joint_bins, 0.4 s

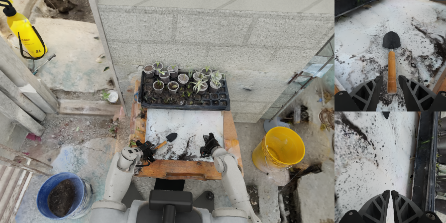R joints -94 -58 77 -98 -57 -6 30, 490 -204 60, 76 32 -57, 56 14 82, 6. L joints 98 -74 -83 -109 20 42 -50, 404 93 57, 48 -52 -71, -73 -68 0, 25. Camera -12 15 1296, 47 1 -88, 5 -100 2

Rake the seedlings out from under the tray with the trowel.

135 125 114 145 111 123 113 14 128 125 126 128 133 127 124 75
